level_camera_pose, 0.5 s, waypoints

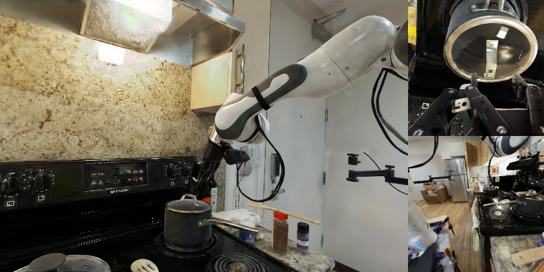R -13 166 752, -38 89 25, -55 0 -84, 51. Camera 439, 0 -1 100, 100 -4 0
R497542438462589525445500416051

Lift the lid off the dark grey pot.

R496541440461588526446500416052
